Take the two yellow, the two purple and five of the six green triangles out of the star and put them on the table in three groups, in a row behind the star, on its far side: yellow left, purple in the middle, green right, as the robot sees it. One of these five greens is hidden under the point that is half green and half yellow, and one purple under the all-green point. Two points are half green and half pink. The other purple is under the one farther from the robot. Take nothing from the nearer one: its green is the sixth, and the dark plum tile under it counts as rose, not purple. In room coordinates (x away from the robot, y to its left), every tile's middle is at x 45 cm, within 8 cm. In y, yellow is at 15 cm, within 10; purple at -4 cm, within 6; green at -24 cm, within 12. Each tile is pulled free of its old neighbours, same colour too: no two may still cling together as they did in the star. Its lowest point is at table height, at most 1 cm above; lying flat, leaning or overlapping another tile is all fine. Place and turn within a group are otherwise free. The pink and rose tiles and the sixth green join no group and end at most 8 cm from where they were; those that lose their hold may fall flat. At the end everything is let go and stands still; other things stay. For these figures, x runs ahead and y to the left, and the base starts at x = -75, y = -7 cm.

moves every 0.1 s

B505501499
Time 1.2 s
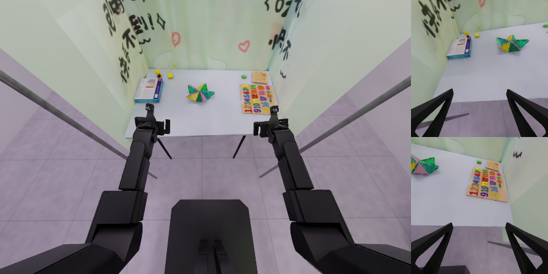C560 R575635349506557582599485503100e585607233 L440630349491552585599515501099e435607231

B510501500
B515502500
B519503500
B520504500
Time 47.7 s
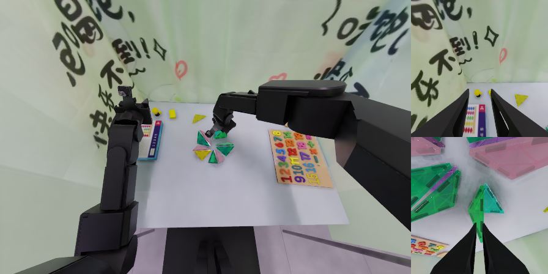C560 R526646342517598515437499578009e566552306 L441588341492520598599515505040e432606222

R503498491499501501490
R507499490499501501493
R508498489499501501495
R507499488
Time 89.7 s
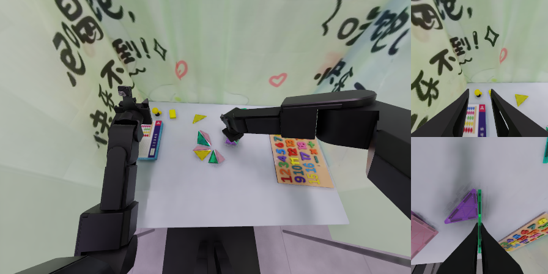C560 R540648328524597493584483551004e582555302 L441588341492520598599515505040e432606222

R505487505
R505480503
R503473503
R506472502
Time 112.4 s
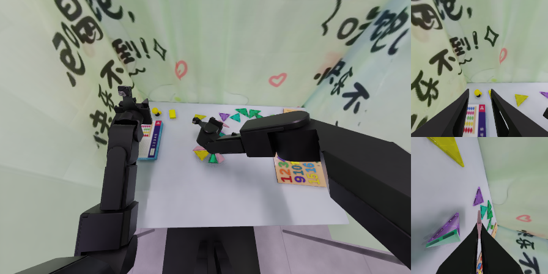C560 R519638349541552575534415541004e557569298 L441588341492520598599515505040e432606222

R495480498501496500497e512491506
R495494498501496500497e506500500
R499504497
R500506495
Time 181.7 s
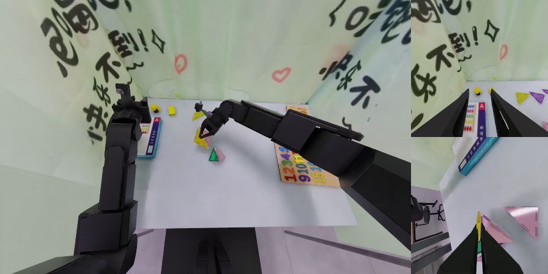C560 R494626322438572469532560574004e585572293 L440586342492520598599515505040e432606224

R503516510476529509497 L500503500
R501524510477528510497 L500503501
R501533513477527509497 L500503501
R500532507484517504497 L500503500
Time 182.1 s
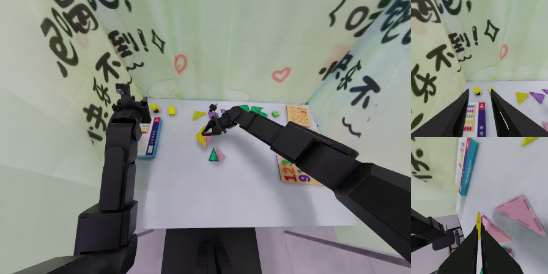C560 R496631329418553478544583534004e586580286 L440586342492520598599515505040e432606224

R494524498494505501497e484515492 L500504500
R489513495e486510496 L500503500
R489512496 L500503501
R491516493 L500503501
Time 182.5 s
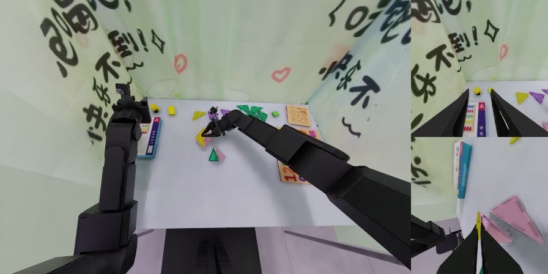C560 R495637330416551480545585528004e582583285 L440586342492520598599515505040e432606224

R492517492 L500503500
R490516491 L500504500
R489516490 L500503500
R489515490 L500503501
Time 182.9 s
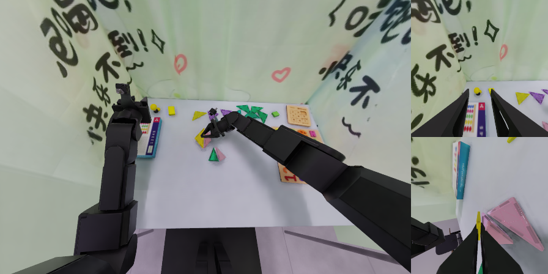C560 R495639330416550481544585528004e581583285 L440586342492520598599515505040e432606224

R490515490 L500503501
R493514491 L500503500
R494513491 L500504500
R495512491 L500503500
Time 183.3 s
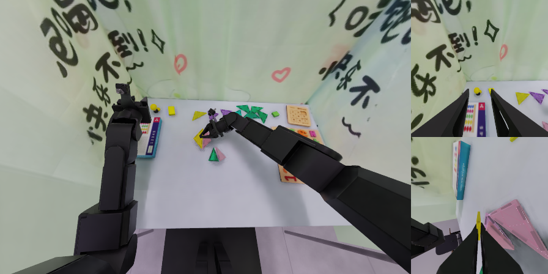C560 R493639330415549481544586528004e579584285 L440586342492520598599515505040e432606224

R495512491 L500503501
R495505491 L500503501
R495498491 L500503500
R495488491 L500504500
R496481491 L500503500
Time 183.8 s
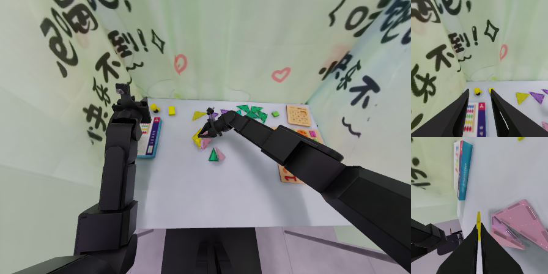C560 R491636329416551480545585527004e580584285 L440586342492520598599515505040e432606224

R500475492 L500503501
R499469494 L500503501
R497478495 L500503500
R496492495e500505496 L500504500
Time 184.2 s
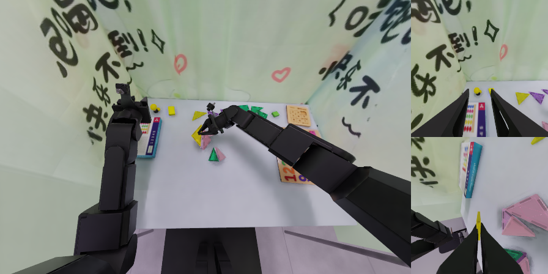C560 R492627328416551479545585527004e585583284 L440586342492520598599515505040e432606224

R497502496 L500503500
R497503498 L500503501
R496505495 L500503501
R496505495 L500504500
R496505495 L500504500
R496505495 L500503501
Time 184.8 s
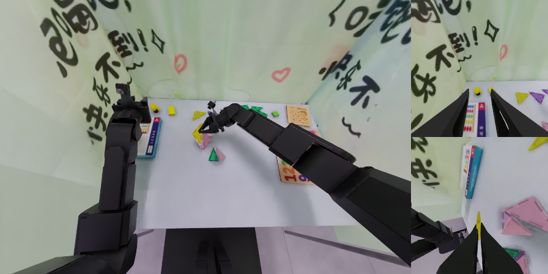C560 R493626329416551480545585527004e586583284 L440586342492520598599515505040e432606224

R497506495 L500503501
R497504496 L500503500
R497502497 L500504500
R497501498 L500503500
R497502498 L500503501
R497502498 L500503501
R497502498 L500503500
R497501498 L500504500
R497502498 L500503500
R497502498 L500503501
R497502498 L500503501
R497501498 L500503500
R497501498 L500504500
R497502498 L500503500
R497502498 L500503501
R497502498 L500503501
R496501498 L500503500
R490503523500512498497 L500504500
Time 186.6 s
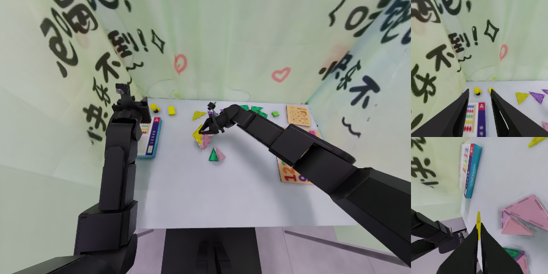C560 R492628330416552483547585525004e585583283 L440586342492520598599515505040e432606224

R483505548500526496497 L500503500
R480502557502532494497 L500503501
R481503554502533492497 L500503501
R482500555504532490497 L500504500
